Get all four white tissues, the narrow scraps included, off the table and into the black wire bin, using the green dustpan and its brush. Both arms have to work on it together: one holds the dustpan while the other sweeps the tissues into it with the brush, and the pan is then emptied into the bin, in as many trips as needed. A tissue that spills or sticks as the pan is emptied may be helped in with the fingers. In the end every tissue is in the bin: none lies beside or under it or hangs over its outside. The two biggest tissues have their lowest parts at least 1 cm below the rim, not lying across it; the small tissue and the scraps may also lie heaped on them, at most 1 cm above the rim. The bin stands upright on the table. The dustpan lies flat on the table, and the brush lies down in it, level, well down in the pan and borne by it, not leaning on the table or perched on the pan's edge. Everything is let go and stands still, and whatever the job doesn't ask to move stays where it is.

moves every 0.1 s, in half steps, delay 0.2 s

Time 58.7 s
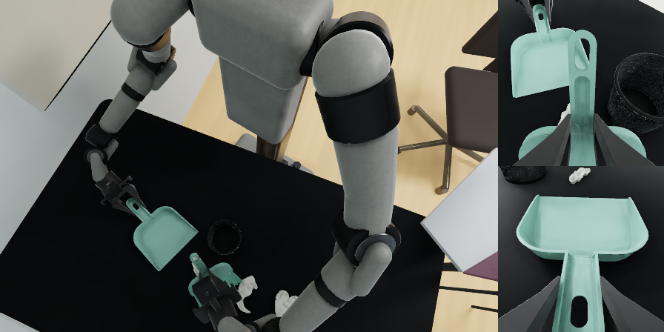C570 R421707293566547441433500425031e442644383 L474687252454551573585502552018e548613266

hold
R498502501 L491500501499486498490
R498502504500498500490 L482502502499472498490
L479502504499464498490
L481500496501462497490
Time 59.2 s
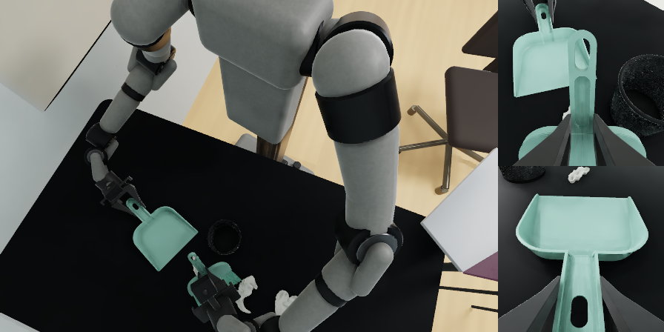C570 R421708293565547441433499426031e442644383 L471687253449552569581502559018e550612266

L478498495502464499490
Re488490503 L471494495500464500490
Re485490503 L467496497500464500490
R497496502 L466498499500464500490
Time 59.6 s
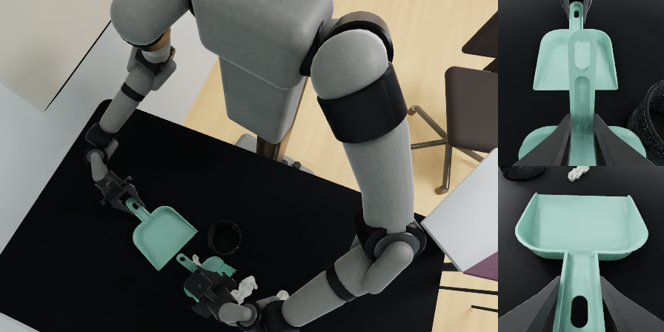C570 R421708293566548442434500425030e441644382 L466687253434552554564502577018e556610267

R491496501 L465498497500468500490
R497496499 L469498501500474500490
L475498502502480499490
L488500503503488501490
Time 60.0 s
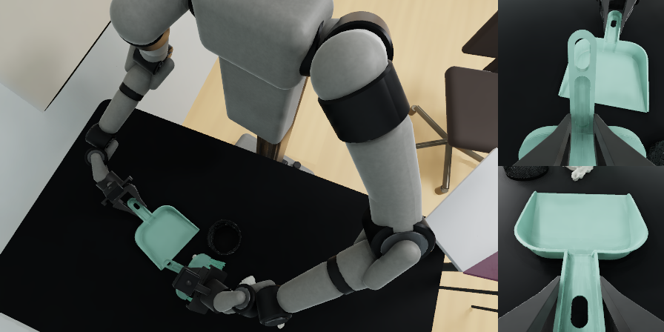C570 R421708293566548442434500425030e440643382 L459687252424552538546503589018e559609267

R501496497 L489500502501492502490
R501498497 L486500504500492500490
L483500506502494499490
L480498510503494501490
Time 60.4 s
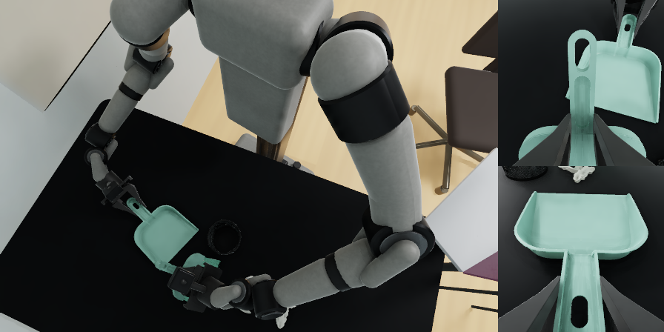C570 R421708293566548442434500425030e440643383 L457687251422553533541503591018e558609267

L479498509503494501490
L486498507502494499490
Re492492503 L491498508
Re492492503 L494498506
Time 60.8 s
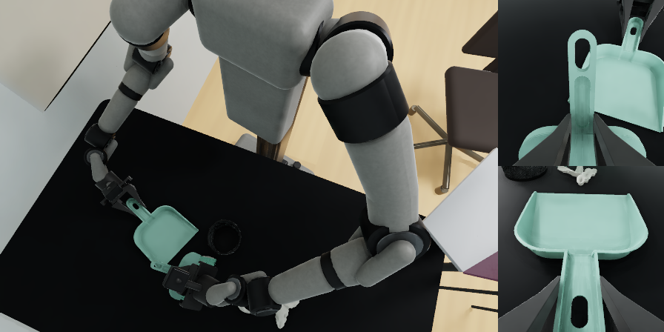C570 R421708293566548442434500425030e440643383 L454687252421553532538502592018e558610267

hold
hold
hold
hold
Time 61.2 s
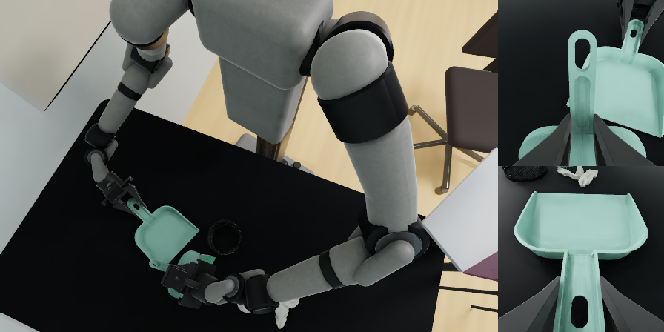C570 R422708293566547442434500425030e439642383 L454687253421553532538502592018e557610267

hold
hold
hold
hold
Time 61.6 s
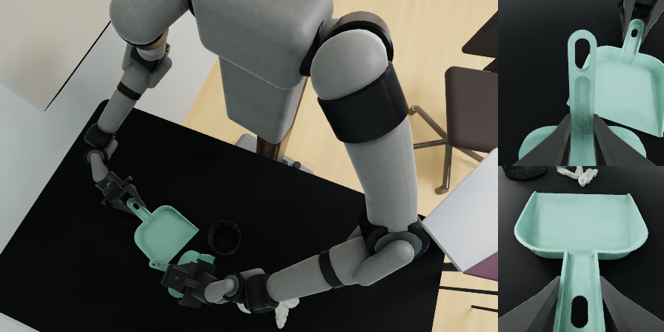C570 R421708293566548442434500425030e439642383 L453687253421553531537501593018e557610268

hold
R503498505502500503490
R508498512507502507490
R509500511506500506490 L489496519499508503490
R509508511 L477494539501514504490
R504508507 L472498552501520502490
R502506506 L474498555500522500490
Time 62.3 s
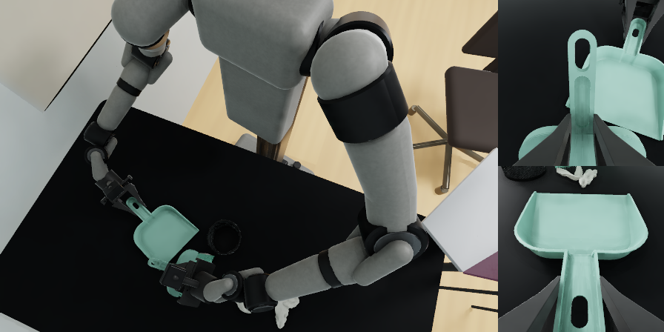C570 R422707293564550442434498425030e439641386 L451687256421552533539502592018e556610268

R503506505 L473498551498522501490
R503506505 L475500550500522500490
R503504505 L475502550500522500490
R502502503 L477504549499522498490
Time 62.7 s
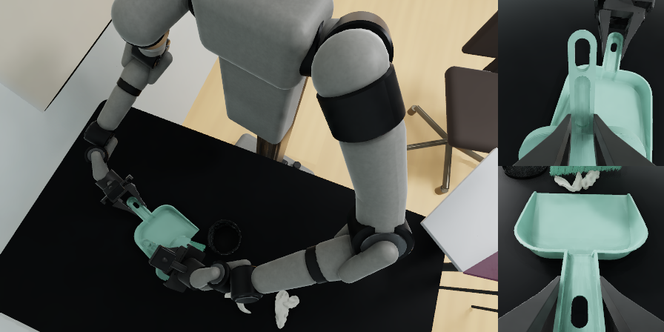C570 R422707293564550442434499425030e439641386 L445686266425550544552502586018e552612268

R502502503 L479502545499522498490
L480500542499522498490
L488502522499512498490
L488502518499506498490
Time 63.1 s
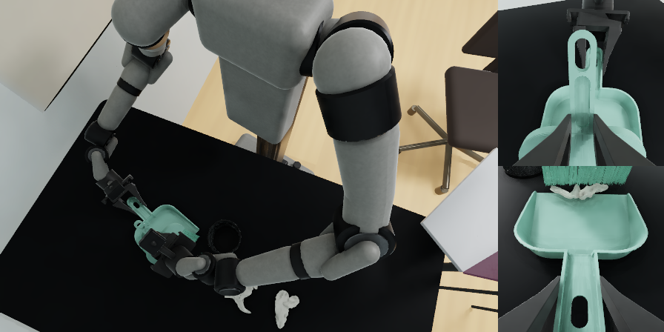C570 R422707294564551442434499425030e439641386 L439685275432550554563502578018e547614268

L489506517
L487504520
L492504513
L493504507
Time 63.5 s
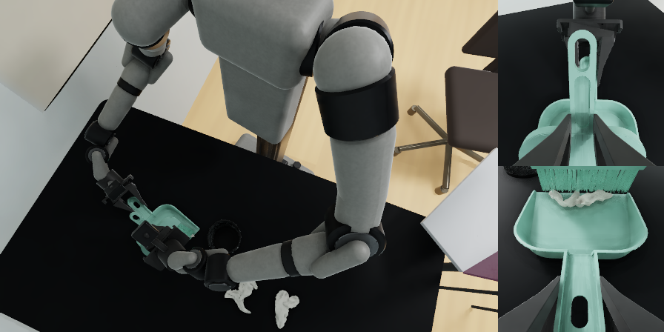C570 R422708294564551442434499425030e439641386 L436685279434550556565501576018e544615268

L493504507
L492504510
L492504510
L492504510
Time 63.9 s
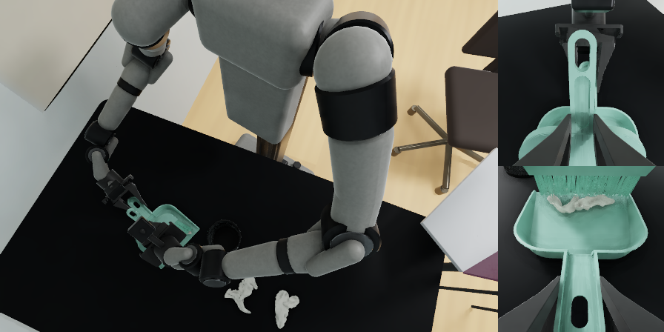C570 R422708294564551442434499425030e439641386 L434685281434550556565501576018e542615268

L492502510
L497504507
L502504503
L503504501
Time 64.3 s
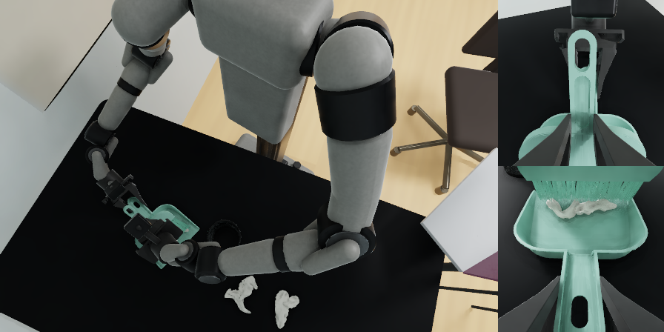C570 R422708294564551442434499425030e439641386 L433685283434550556565501576018e541616269

L503504501
L503504501
L503504501
hold
hold
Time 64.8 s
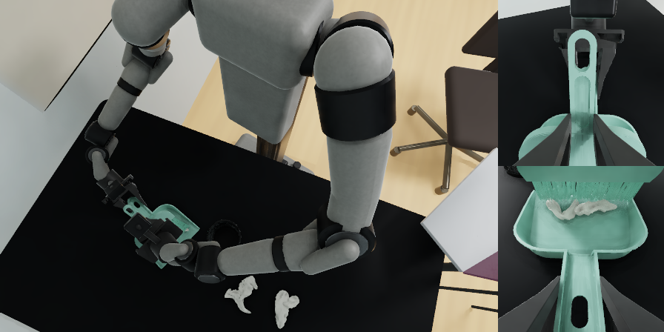C570 R422708294564551442434499425030e439641386 L433685283434551555565502576018e541616269

L519486485499504498490
L537470469
L546466446499498498490
L546472432499492498490
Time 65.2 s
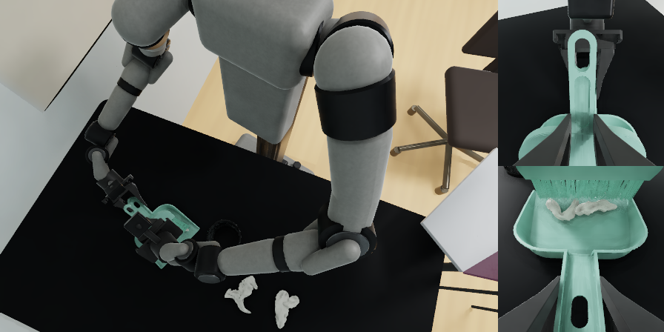C570 R422708294564551442434499425030e439641386 L435683282435551556567502575018e543614268

L530480454500494500490
R496480501497502495490 L522480450501488502490
R491462504492502491490 L522482438501482502490
R487448506490500488490 L526482426501478502490
